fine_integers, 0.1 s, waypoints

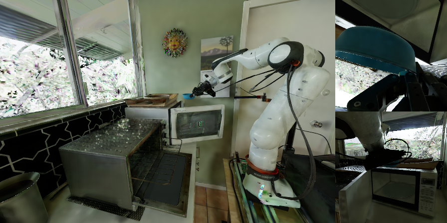R 415 -306 377, 77 38 -52, -57 77 -29, 7. Camera 241 661 477, 36 -90 -23, -93 -36 -4
41536,-30563,37671,-8251,19516,697,683

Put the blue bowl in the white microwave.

43573,-35067,35889,-8022,19301,835,0
